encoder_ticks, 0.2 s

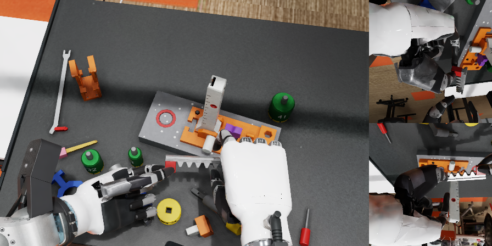R joints -22 -43 58 -48 -59 67 17, 304 -44 171, 43 37 -82, 87 5 48, 27, tips 11 84 183, 0 126 182, -11 82 116, -28 85 117, -46 87 119. L joints -8 15 10 -19 -83 69 33, 294 15 139, 45 -89 8, -42 -13 90, 8, tips 6 -89 181, -4 -116 177, -16 -84 118, -33 -83 117, -51 -87 118. Camera 93 -33 765, 40 6 -91, 14 -99 0
1798,1554,2705,1503,1381,2807,2242,27,11,84,183,0,126,182,-11,82,116,-28,85,117,-46,87,119,1957,2217,2164,1836,1108,2836,2422,8,6,-89,181,-4,-116,177,-16,-84,118,-33,-83,117,-51,-87,118

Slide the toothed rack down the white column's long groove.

2000,1421,2438,1528,1672,2499,1967,34,11,84,182,0,126,182,-11,82,116,-28,85,117,-46,87,119,1957,2217,2164,1836,1108,2836,2422,0,6,-89,181,-4,-116,177,-16,-84,118,-33,-83,117,-51,-87,118
